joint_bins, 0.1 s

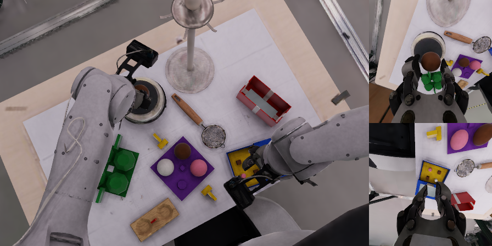R joints -31 -29 -12 -125 -55 -18 55, 189 -158 124, -2 21 -98, 99 13 0, 19. L joints 35 -83 -32 -58 50 -17 -65, 490 16 139, 16 -24 -96, -84 -54 0, 47. Camera 230 20 1024, 16 -8 -98, -46 -89 0

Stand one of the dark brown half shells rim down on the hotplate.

128 128 128 128 128 128 128 43 126 123 131 143 132 121 138 89
